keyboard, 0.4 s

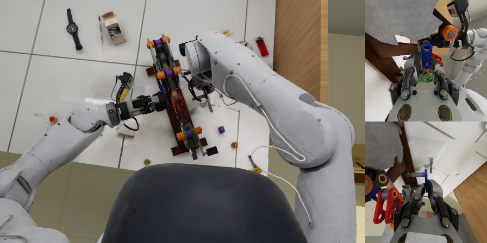R 68 876 305, 2 100 2, 96 -3 28, 6. L -62 869 263, 95 0 31, 0 -100 -1, 22. Camera 1030, 0 98 21, 100 0 0

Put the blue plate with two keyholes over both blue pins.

R> a22 r14 s1 q1 j1 x6 L> x6
